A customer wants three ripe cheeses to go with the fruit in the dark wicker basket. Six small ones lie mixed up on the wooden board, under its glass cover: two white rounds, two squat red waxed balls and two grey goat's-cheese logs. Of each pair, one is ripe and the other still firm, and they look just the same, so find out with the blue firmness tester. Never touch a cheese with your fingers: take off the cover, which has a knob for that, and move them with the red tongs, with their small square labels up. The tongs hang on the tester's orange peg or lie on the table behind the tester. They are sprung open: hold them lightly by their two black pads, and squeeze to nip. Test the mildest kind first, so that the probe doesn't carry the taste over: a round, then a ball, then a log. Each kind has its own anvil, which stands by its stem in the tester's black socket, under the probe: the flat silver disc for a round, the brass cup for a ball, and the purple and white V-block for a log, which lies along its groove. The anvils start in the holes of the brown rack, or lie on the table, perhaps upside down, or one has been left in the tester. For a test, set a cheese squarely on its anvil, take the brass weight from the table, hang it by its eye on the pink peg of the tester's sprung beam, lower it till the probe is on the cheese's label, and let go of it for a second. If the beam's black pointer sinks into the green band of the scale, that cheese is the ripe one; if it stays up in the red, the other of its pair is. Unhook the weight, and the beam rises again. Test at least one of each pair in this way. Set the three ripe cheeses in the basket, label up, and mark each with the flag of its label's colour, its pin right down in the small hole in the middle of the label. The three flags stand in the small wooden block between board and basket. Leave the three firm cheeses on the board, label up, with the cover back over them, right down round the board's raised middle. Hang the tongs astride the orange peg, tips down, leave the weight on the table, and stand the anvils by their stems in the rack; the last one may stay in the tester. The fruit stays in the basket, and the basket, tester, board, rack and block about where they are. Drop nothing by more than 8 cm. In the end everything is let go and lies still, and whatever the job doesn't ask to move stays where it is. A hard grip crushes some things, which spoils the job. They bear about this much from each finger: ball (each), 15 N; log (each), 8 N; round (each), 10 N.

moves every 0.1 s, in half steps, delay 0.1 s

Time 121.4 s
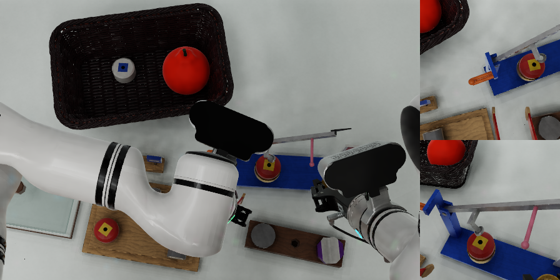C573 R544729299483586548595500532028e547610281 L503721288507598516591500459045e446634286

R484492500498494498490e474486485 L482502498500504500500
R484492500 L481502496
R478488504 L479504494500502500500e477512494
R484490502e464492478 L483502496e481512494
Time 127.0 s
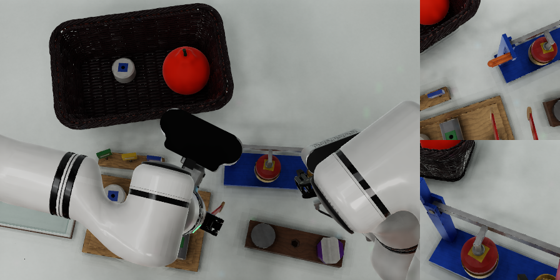C573 R542743307482587547593500536038e533624275 L495722285508598516589500454046e437636284

R500500500500500500461
R500500500500500500473
R500500500500500500472
R500500500500500500472
R494470501
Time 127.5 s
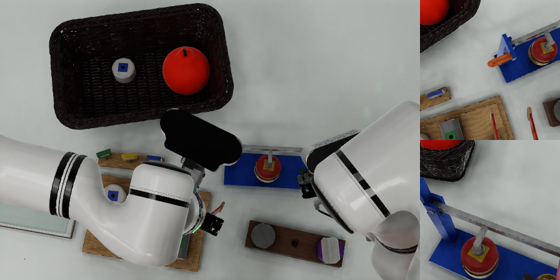C573 R542743307482587547593500536028e533623275 L495722285508598516589500454046e437636284

R488442501
R481426510
R485450510
R479452508
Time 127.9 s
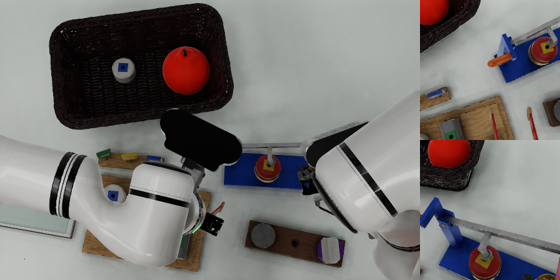C573 R540733307483587546594500535028e531613273 L495722285508598516589500454046e437636284

R472442503
R477454508e477458468
R487478487e465494467
R492496459
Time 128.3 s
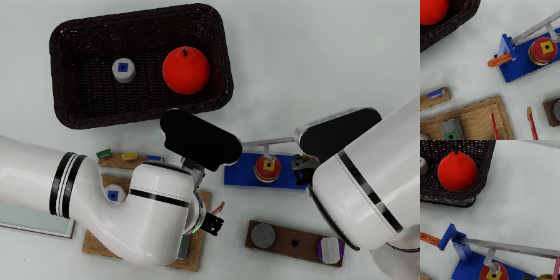C573 R537724307483587547594500534028e529605269 L495722285508598516589500454046e437636284

R514506460 L523504506500494500500
R539512472500502500490 L547508511500488500500
R554528476 L562508514500488500500
R552538481500502500490e524568534 L560508514500488500500
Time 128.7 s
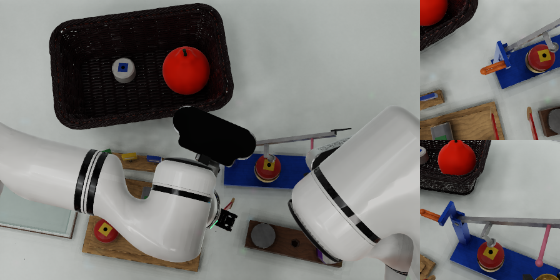C573 R542726300483587547594500534028e527610269 L501723287507598516592500460046e443637285

R552544481498504500490e534572535 L560508512500488500500
R550544481 L559508510500488500500
R549542483 L560508512500488500500
R548544479498502502490 L558510514500490500500
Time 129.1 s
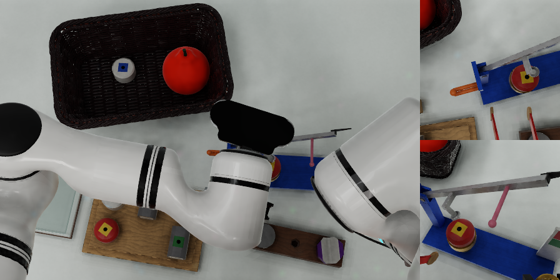C573 R553734298484587548595499532028e534624276 L512725291505598516595500469046e456639285

R548544481500504502490e576554532 L545512528
R548544481e583546530 L530514541500498500500
R553540487498508502490 L516510537
R553540487498506502490 L512506523
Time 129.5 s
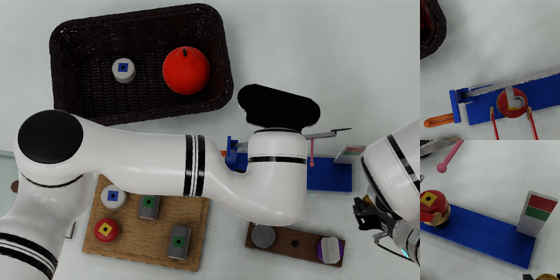C573 R564742294485587548595499531028e548635281 L520728297504598517596501473046e464639283

R539548488 L507502509500500498487
R529556491e560542500 L504500502500500498487
R511550491e550528499 L502500500500500500490
R506538497 L500500500500500500490
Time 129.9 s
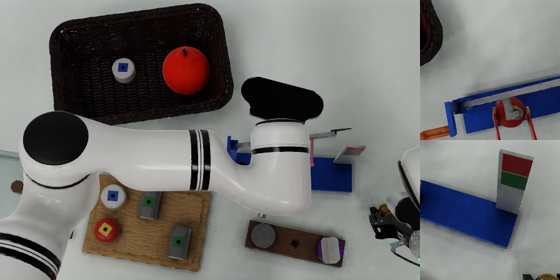C573 R572753292485587547595500530028e558644282 L521729299505598517596500473044e465639283

R498518502502502500524 L500500500500500500490
R496506498500502500524
R496502498500500502520e508498501
R496500500500500502505e508498501
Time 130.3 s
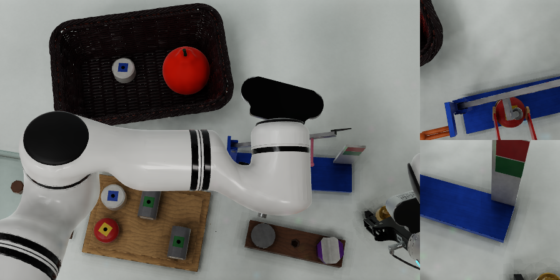C573 R572756292486587548596500529048e561646281 L521729299505598517596500473044e465639283

hold
hold
hold
R503474486 L500490498
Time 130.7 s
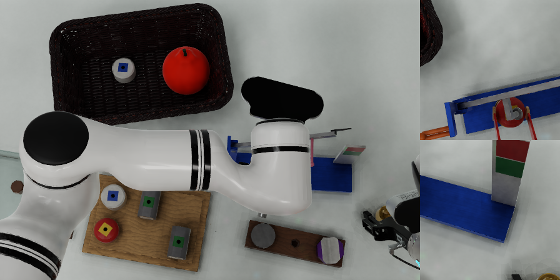C573 R572756292486587548596500528051e561646282 L521729299505598517596500473044e465639283

R507448473 L500480496
R510446479 L500476498
R505446489 L497482486
R503444494e513464513 L494486477
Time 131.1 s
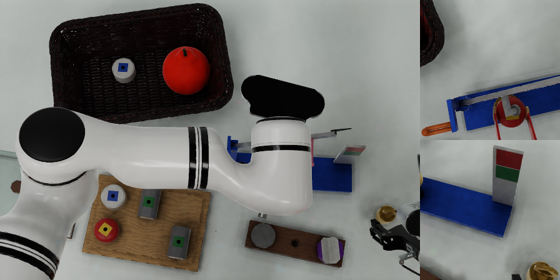C573 R573747287486587547596501528051e562643283 L521726298505598517596500473043e465638284

R502450498e513464513 L492490479
R502460502 L491494487
R502478502 L493496495e498490504
R500492504 L495490492e498486504
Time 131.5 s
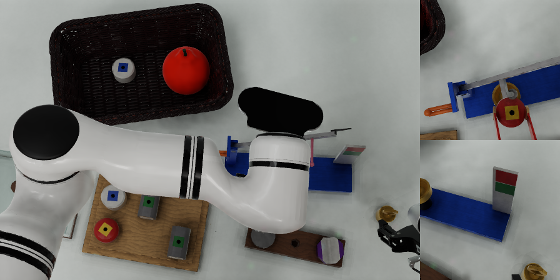C573 R574739286486587547596500528051e564637284 L520724294505599516596500473043e463637284

L499482490
L497482488
L497484492
L497488494
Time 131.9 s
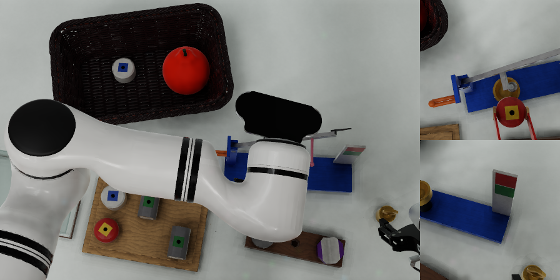C573 R574738286486587548596500528051e564637285 L519722292505599517596500473043e463635285

L497488494
L497488494
L499488494
L500490496
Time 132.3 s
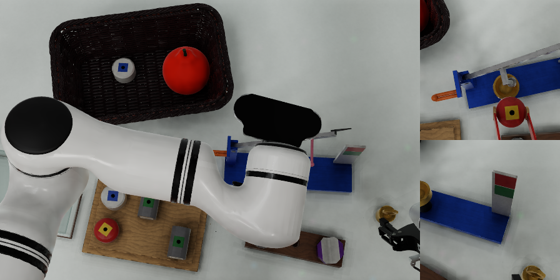C573 R574738286486587548596500528051e564637285 L518720290505599517596500473043e463634285

L500494500
L500496502
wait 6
R475500511502492502505 L471506495
R448502521506484503505 L445514490
